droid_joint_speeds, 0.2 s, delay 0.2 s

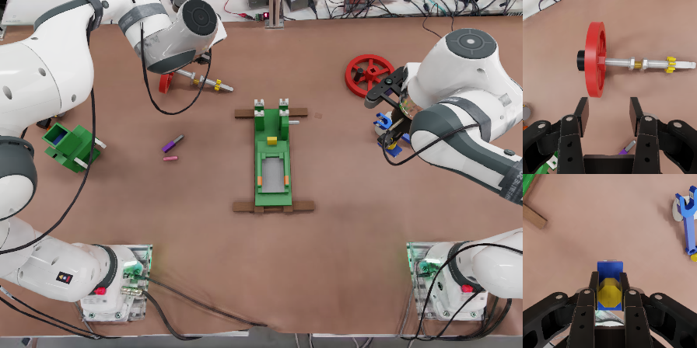R joints 20 -32 18 -145 10 114 -7, 292 -281 303, -1 -1 -100, 63 -78 0, 23. L joints -20 10 -13 -113 42 126 -44, 594 278 278, 43 34 -84, -12 -90 -43, 45. Camera -47 30 1042, 33 2 -94, -1 -100 -3

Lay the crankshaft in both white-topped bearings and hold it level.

[0.00, 0.00, 0.00, 0.00, 0.00, 0.00, 0.00, 1.00, 0.13, 0.22, 0.03, 0.30, -0.15, -0.11, 0.30, 0.49]
